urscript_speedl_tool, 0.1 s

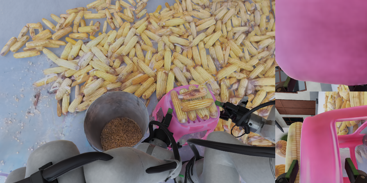R 396 830 394, -86 9 51, 11 99 1, 84. L 159 828 354, 38 8 92, -14 99 -3, 84. Camera 1099, 0 86 50, 100 0 0

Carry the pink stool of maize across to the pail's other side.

speedl(in_tool([0.002, 0.003, -0.014, 0.06, 0.01, -0.06]), a=5) # right
rq_move(127) # right
speedl(in_tool([-0.001, 0.009, -0.004, 0.00, 0.00, 0.00]), a=5) # left
rq_move(128) # left
